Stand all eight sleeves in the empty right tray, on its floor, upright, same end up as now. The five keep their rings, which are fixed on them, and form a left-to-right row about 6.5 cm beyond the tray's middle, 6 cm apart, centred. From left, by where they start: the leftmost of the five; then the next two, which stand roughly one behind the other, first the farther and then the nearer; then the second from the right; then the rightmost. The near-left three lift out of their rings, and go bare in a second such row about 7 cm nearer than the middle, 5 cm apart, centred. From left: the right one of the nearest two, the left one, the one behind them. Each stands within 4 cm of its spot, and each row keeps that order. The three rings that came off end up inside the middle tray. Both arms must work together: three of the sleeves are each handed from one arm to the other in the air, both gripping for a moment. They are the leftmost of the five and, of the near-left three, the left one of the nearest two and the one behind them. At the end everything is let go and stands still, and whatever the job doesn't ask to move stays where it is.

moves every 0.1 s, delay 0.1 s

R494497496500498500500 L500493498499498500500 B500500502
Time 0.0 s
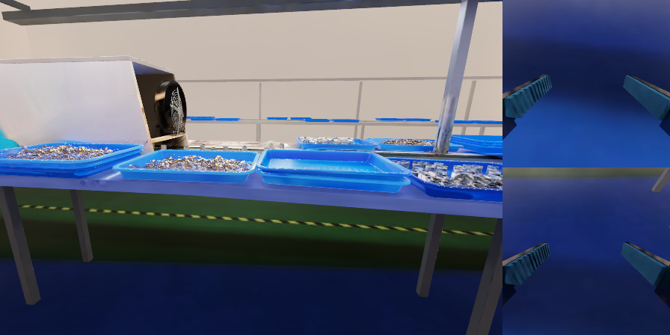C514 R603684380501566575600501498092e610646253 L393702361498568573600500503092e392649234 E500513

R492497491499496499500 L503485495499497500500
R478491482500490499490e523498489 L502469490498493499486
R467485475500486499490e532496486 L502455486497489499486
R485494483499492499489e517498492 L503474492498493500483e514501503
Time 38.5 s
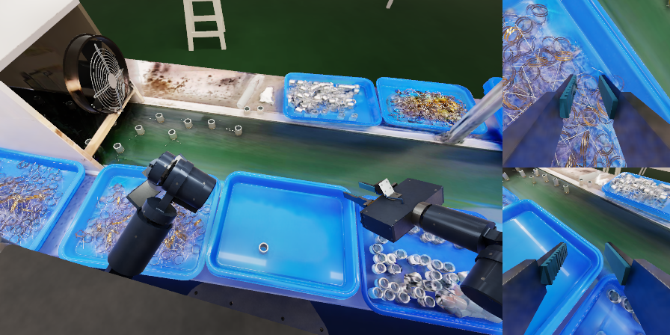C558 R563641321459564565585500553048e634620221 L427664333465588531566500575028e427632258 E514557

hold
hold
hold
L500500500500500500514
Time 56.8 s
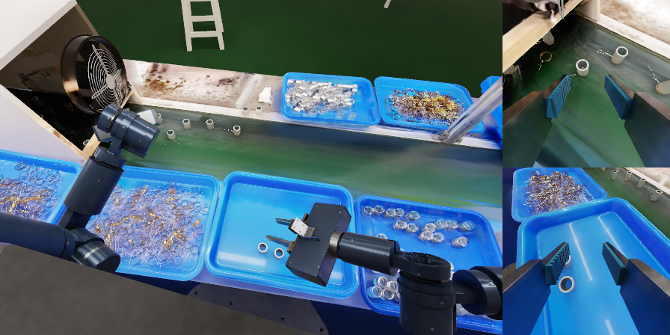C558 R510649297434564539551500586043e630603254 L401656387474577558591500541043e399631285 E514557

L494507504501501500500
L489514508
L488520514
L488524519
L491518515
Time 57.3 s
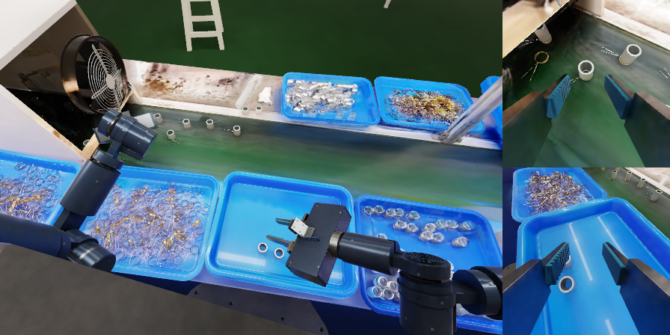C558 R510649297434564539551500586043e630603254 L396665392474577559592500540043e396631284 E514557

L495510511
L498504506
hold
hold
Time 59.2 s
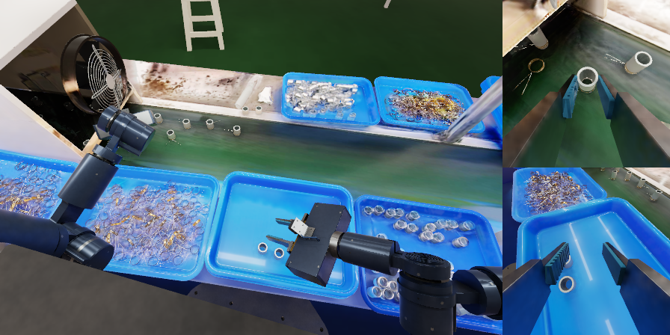C558 R510649297434564539551500586043e630603254 L394661394474577559592500540024e394630287 E514557

L514470484500513500500
L523483478500523500500
R492499503 L530492471500530499500
R484498507500499500500 L534496466500535499500
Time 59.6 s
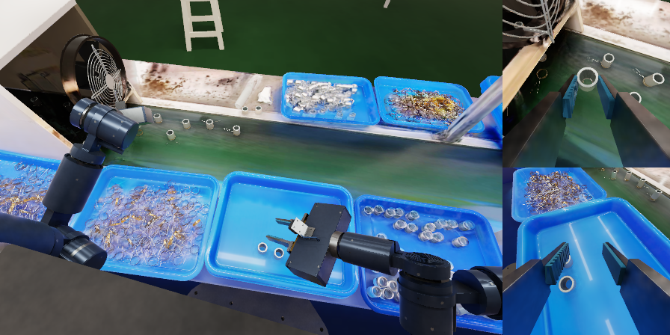C558 R509649298434564539551500586043e627603256 L404650386495576564600500509024e387630283 E514557

R471497512500497500500 L535497465500537500500
R462496516500496500500e465499520 L535497465500537500500
R459495517500496500500e462499518 L535496464499536500500
R458495517500496501500 L536496464499536500500
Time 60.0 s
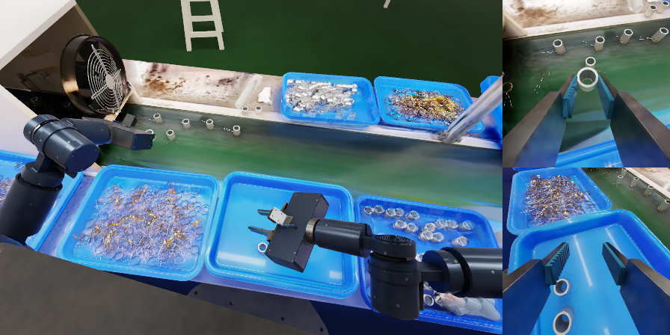C558 R495648305433565536547500588043e616601263 L420649370531576557588500453024e370628276 E514557

R461495515500496501500 L536495463500535500500e471485502
R465496514500497500500 L536495462500534500500e477485508
R476497509 L538495462499533499500
R486497505500498500500e486500502 L538494462499533499500
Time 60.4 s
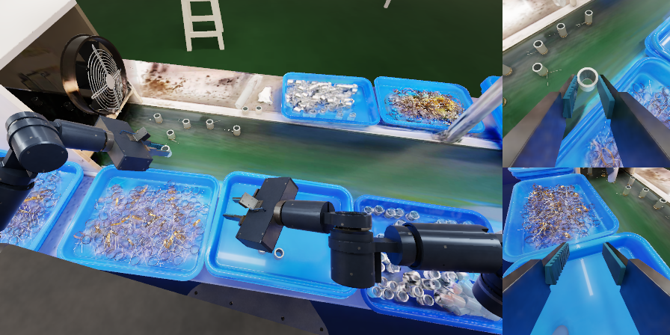C558 R480646311430564533543500590043e603598269 L436647353556576533552500414024e359622279 E514557

R493499502e493503499 L538494460500532500500
R498500501 L538493460500530500500
L539494460500529500500
L541493460500529500500
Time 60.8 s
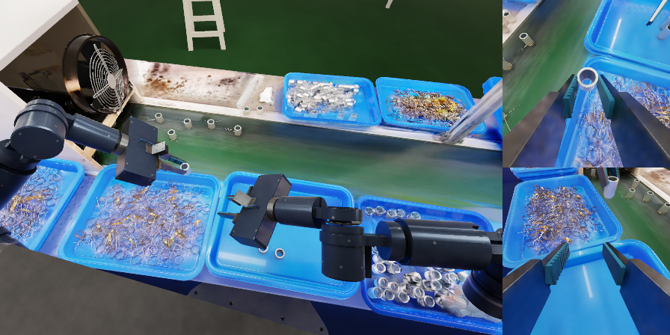C558 R479646312431564532542500591043e601598270 L453644336565576504506500400024e360617290 E514557

L538493462500527500500
L536493464500526500500
L529495471500521500500
L523495477500516500500
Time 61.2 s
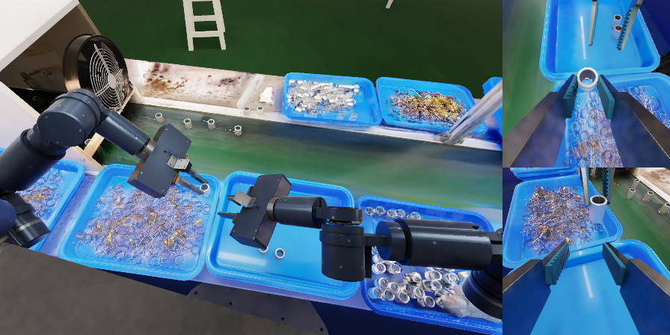C558 R479646312431564532542500591043e601598270 L468642320561577480468500405024e368614302 E514557

L515497485500510500500
L510498492500506500500
L505499496500503500500
hold
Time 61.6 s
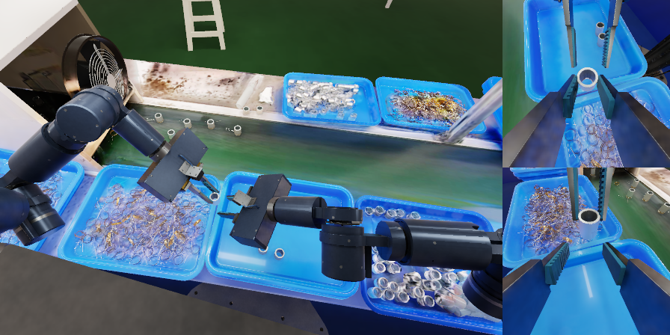C558 R479646312431564532542500591043e601598270 L473642316558577473458500409024e374614306 E514557

hold
hold
R497499502
R494499504
R491500505
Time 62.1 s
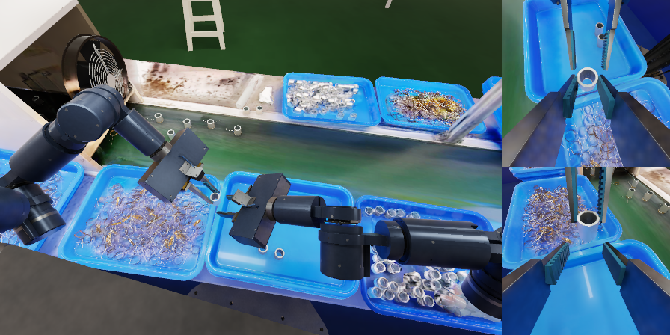C558 R478646313430564532542500591043e599597270 L473642316558577473458500409024e374614306 E514557

R490500506
R492499505
R493499504
R496500502500501501476
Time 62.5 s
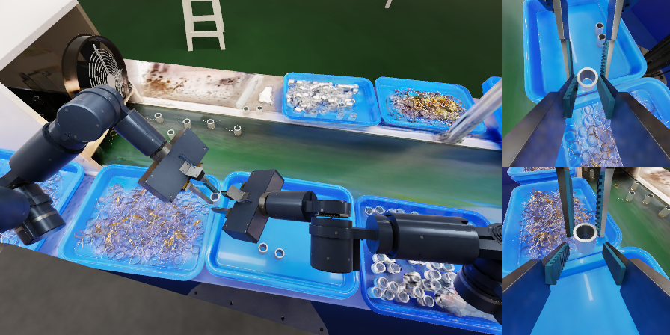C558 R474646315430564532542500591043e596596271 L473642316558577473458500409024e374614306 E514557

R499500500500501501476
R500500500500500500493
R500500500500500500495
R500500500500500500495
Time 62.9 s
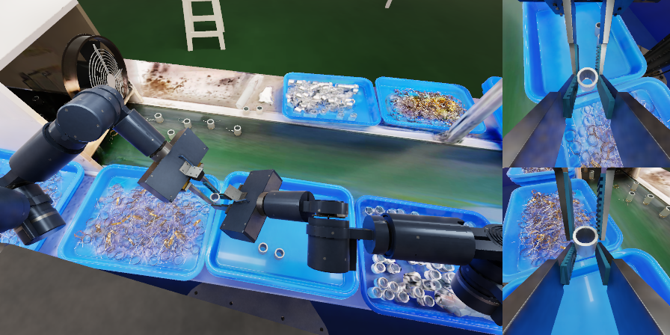C558 R474646315430564533543501590024e595597271 L473642316558577473458500409024e374614306 E514557

R500500500500500500495
R500499500500500500505
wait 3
L499500500500500500514
L499499500500500500514
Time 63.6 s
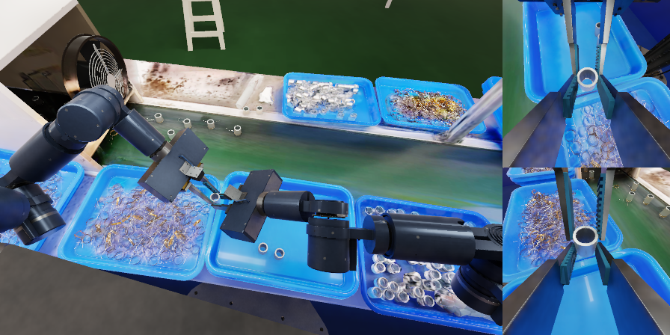C558 R474646315430564533543501590024e595597271 L473642315558577473458500409034e374614306 E514557

L500499500
hold
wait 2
R507501496 L495494503
R515501493 L491487505
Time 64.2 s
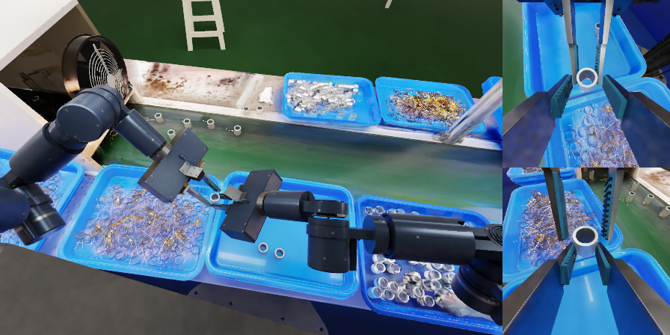C558 R474646314430564532542501591024e598598270 L473641315559576472458499409038e373613306 E514557

R530504486 L484489515500492500500
R543507478 L478492525500484501500
R552509472 L474501534501475502500
R556509470 L473508540501468502500
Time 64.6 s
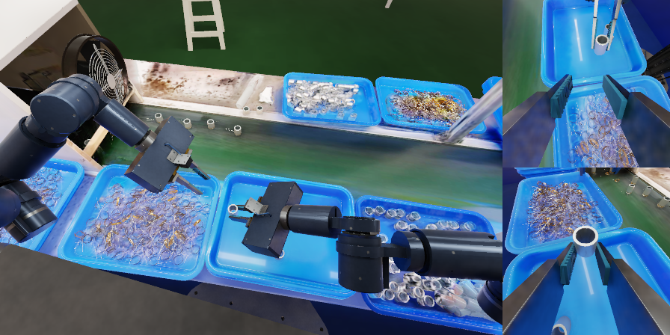C558 R491648304430564532542501591024e613602262 L464637326562577487480500402038e367613303 E514557

R557509470 L472511542500466502500
R558509469 L471511542500466502500
R555509470 L470511541500466502500
R551509472e547487463 L471510539500465502500
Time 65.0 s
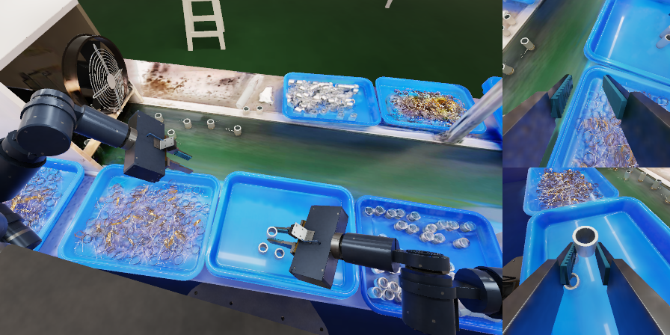C558 R515651291430563532542501591024e635604247 L451642345557580520533500405038e363618293 E514557

R542512477e537485470 L470510537500464502500
R532514484 L469509536500464501500
R517523491 L469509534499463501500
R506530497 L468509532499462501500
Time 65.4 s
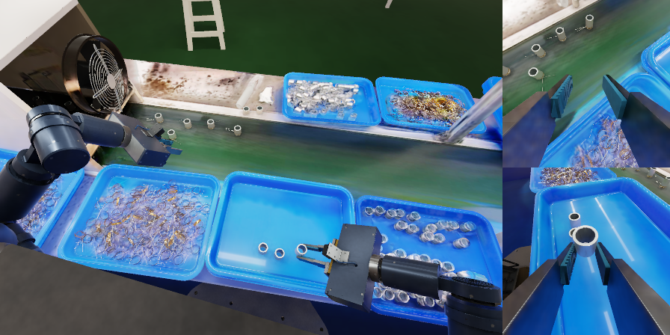C558 R529658284430564533543501590024e647601236 L437645361537580547579500439038e370625287 E514557

R502523499e498502501 L468508530499461501500
R500514499e498498506 L467507528499460501500
R500505501 L468507526499460501505
L468506526499460500505
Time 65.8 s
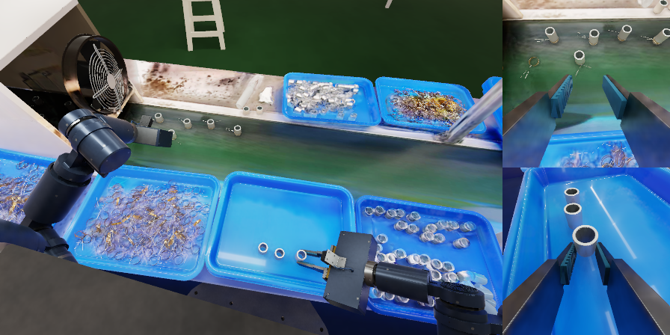C558 R529665284430564533543501590024e647602234 L422650373502582557600500496042e386628288 E514557

L467506525499460500500
L467506525498460500500
L470505524499462499500
L472504522500465499500
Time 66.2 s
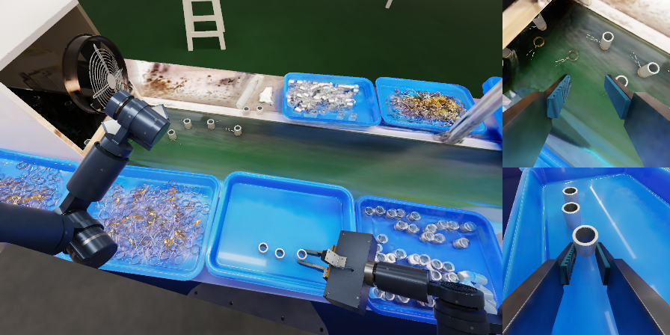C558 R529665284430564533543501590024e647602234 L408654384470583546584500555043e401625296 E514557

Re500496505 L477509519499476500500
Re500496506 L482512516499485500500
L488511511500492500500
L494509507
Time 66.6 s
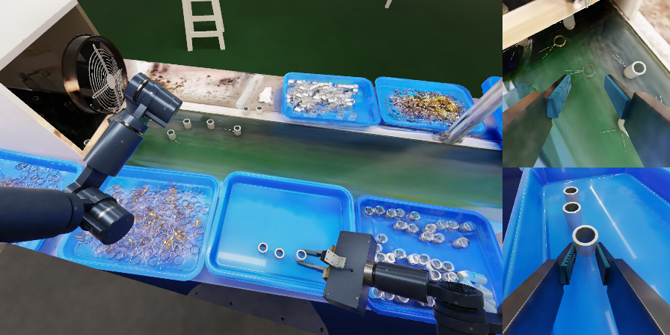C558 R529665284430564532543501590024e647601235 L400659390459584536566501575043e407620304 E514557

L497504502
hold
hold
hold
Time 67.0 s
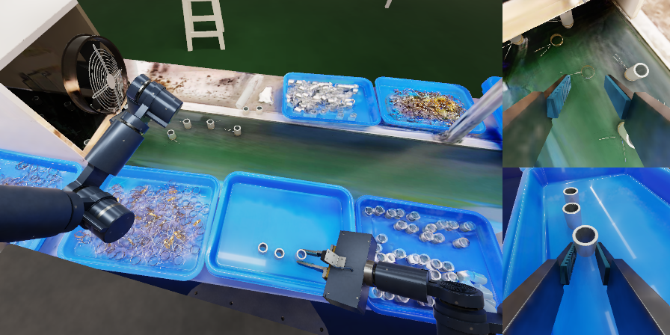C558 R529665284430564533543501590024e647601235 L400660391459584536566500575043e407619304 E514557

hold
R500500500500501499514 L497508504
R500500499500501499514 L494515508
L489520511
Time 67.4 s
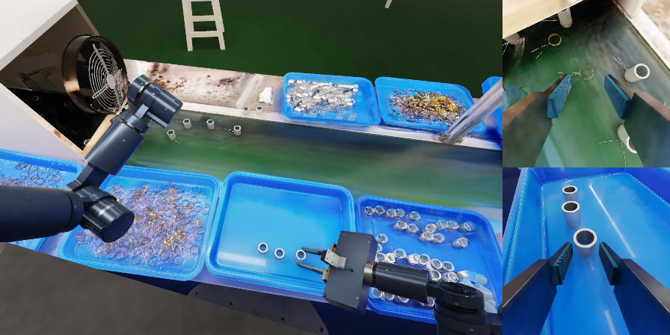C558 R529665284431564533544501590038e647601235 L399663393459584536566500575043e406619304 E514557

L486524513
L489518509
L493511506
L497505503
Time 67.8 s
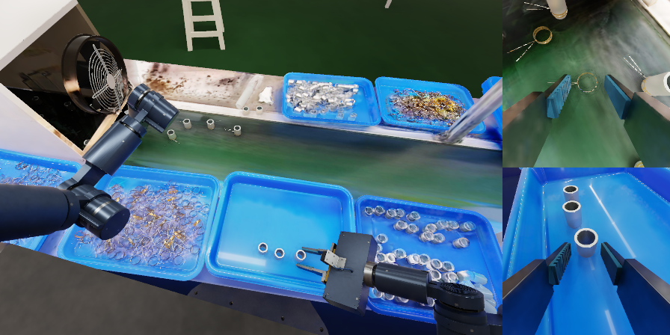C558 R529665284431564533544501590038e647601235 L394671397459584536566500575043e403619305 E514557

hold
hold
hold
R502492499 L500499500500501499477
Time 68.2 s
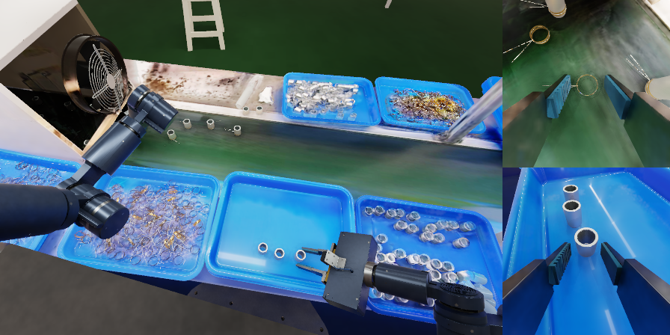C558 R529666283431565533544501590038e648601235 L394672397459584536566500575043e403619305 E514557

R504485499 L500499500500501499477
R504476499 L500500500500500500493
R504468498 L500500500500500500494
R493475506 L500499500500500500494
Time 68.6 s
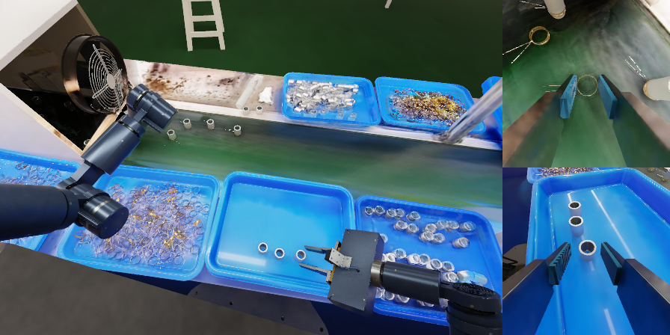C558 R530655283431564533543500590038e648598238 L394671397460584536566500575027e403619305 E514557

R481485515500502500500 L500499500500500500504
R469489522500504501505
R461492526500504501505
R464493522500503500500 L500492500
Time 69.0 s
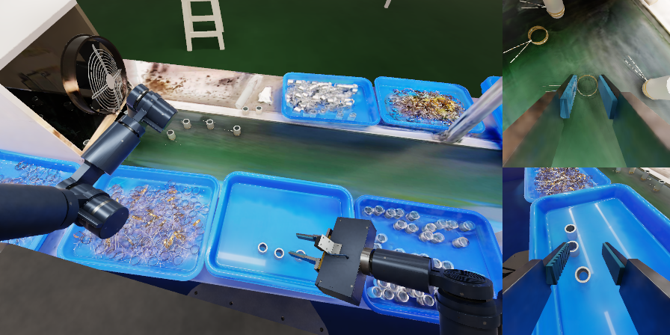C558 R519651291432564536548501588043e641599247 L394671397460584536566500575027e403619305 E514557

R472493517500503500500e470513515 L500484500
R481495511e479513505 L504470496
R488498505 L507457492
R495499503 L512468476
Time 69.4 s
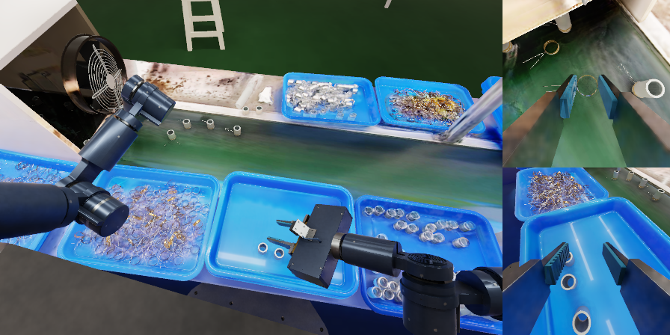C558 R510649297434564538551501586043e631602254 L394659395459584535566500575027e404619304 E514557

L516484461
L519495446
L522500437
L524503434499500500490
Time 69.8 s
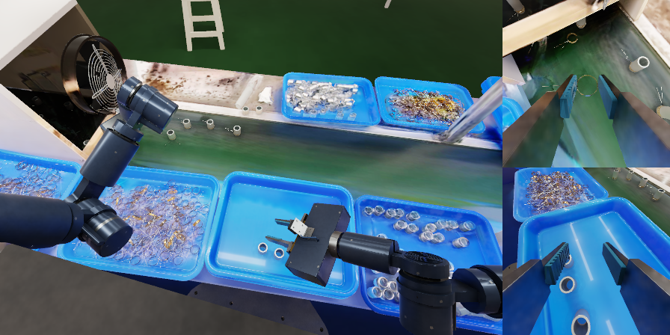C558 R510649297433564538550501586043e630603254 L402654374459584537566499575027e408625294 E514557

L523503434499500500504
Re499505496 L522503436e520517449
Re498505496 L522503438e523513447
L519503448
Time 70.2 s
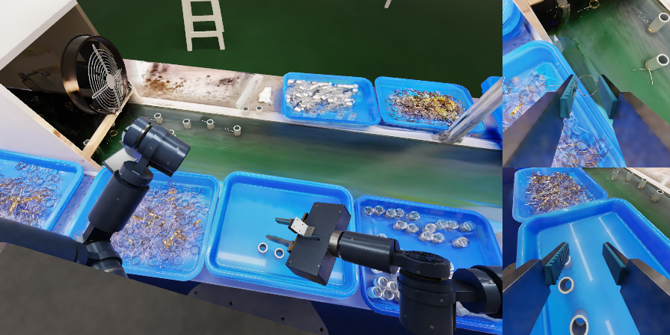C558 R510649297433564538550501586043e630603254 L412655347459584536566500575027e414633276 E514557

L515503458
L508513475
L503524488e501503468
L501520495e502501475
